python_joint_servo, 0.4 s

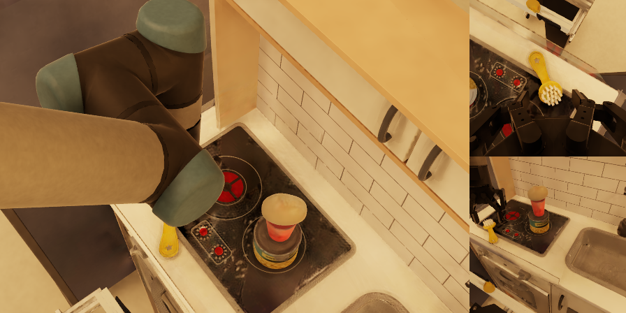R joints -179 -85 136 -127 -98 -210, 326 107 32, -22 -14 -97, -53 85 -1, 66. Camera 156 -264 814, 31 40 -86, 79 -61 0
arm.servo_j([-3.119, -1.491, 2.367, -2.221, -1.707, -3.661])
arm.gripper.move(0.066)

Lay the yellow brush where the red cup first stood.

arm.servo_j([-3.124, -1.473, 2.391, -2.264, -1.708, -3.666])
arm.gripper.move(0.026)
